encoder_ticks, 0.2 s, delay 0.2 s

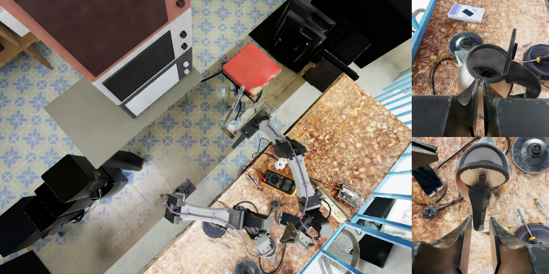R joints 38 92 87 -41 34 34, 375 -126 246, 80 -8 -59, -15 -99 -6, 23. L joints -26 134 125 -13 57 18, 483 -68 239, 8 -98 -21, -100 -9 2, 6. Camera 22 -125 1271, -13 13 -98, 68 73 0
2483,3094,3036,1587,2439,2435,23,1750,3577,3476,1895,2699,2249,6

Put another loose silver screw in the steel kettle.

2483,3094,3036,1587,2439,2435,24,1698,3678,3615,1906,2647,2202,0
